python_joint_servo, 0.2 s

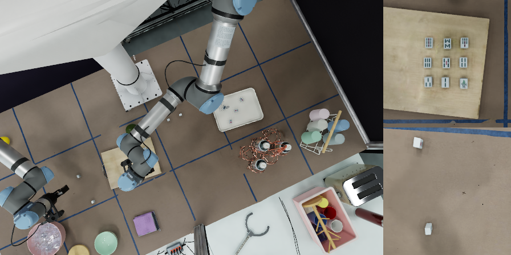R joints 68 -90 105 -102 135 15, 425 -621 146, -26 -2 -97, 7 -100 0, 88. L joints -34 -170 -52 -90 -114 115, 536 -150 176, -1 0 -100, 1 100 0, 87. Camera 521 155 1396, -8 4 -100, 42 91 0
right.servo_j([1.180, -1.568, 1.830, -1.789, 2.351, 0.257])
right.gripper.move(0.088)
left.servo_j([-0.600, -2.967, -0.905, -1.563, -1.991, 2.007])
left.gripper.move(0.087)

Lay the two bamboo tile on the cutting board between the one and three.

left.servo_j([-0.602, -2.970, -0.901, -1.564, -1.992, 2.008])
